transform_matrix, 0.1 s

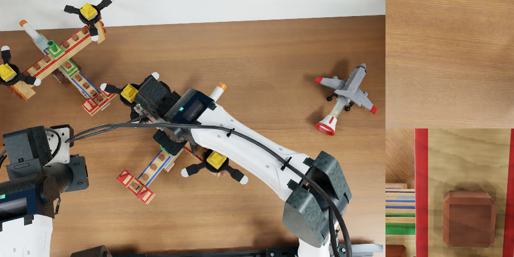R 306 62 159, 23 13 -96, 74 -66 9, 31. L 218 283 209, 42 4 -91, 11 -99 0, 29. Camera 30 27 893, 36 -1 -93, -5 -100 -1
right matrix: 0.628 0.743 0.231 0.306 0.738 -0.663 0.128 0.062 0.248 0.090 -0.964 0.159; gripper: 0.031
left matrix: 0.903 0.106 0.417 0.218 0.096 -0.994 0.044 0.283 0.419 0.001 -0.908 0.209; gripper: 0.029

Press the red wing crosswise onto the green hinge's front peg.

right matrix: 0.635 0.755 0.166 0.294 0.756 -0.651 0.069 0.049 0.160 0.082 -0.984 0.131; gripper: 0.000
left matrix: 0.903 0.105 0.416 0.218 0.096 -0.994 0.043 0.283 0.418 0.001 -0.908 0.208; gripper: 0.030
